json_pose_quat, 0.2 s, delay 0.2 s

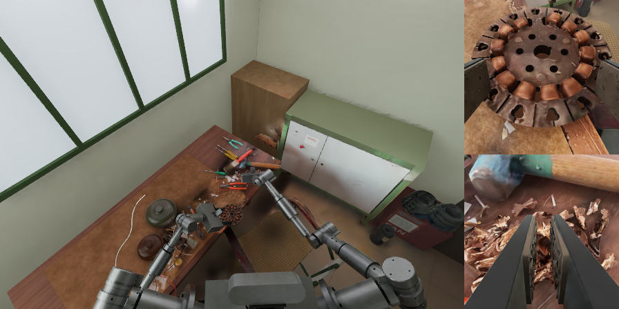R 735 -64 42, 70 3 -71, 4 -100 1, 9. L 456 107 39, 34 -67 -66, -89 -45 0, 78. Camera -97 64 1222, 65 -1 -76, -3 -100 -2
{"right": {"position": [0.735, -0.064, 0.042], "rotation": [0.005, -0.924, -0.022, -0.381], "gripper": 0.009}, "left": {"position": [0.456, 0.107, 0.039], "rotation": [0.214, 0.775, -0.480, 0.350], "gripper": 0.078}}

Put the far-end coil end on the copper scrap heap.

{"right": {"position": [0.736, -0.063, 0.037], "rotation": [0.005, -0.924, -0.021, -0.383], "gripper": 0.002}, "left": {"position": [0.457, 0.106, 0.041], "rotation": [0.213, 0.778, -0.481, 0.344]}}
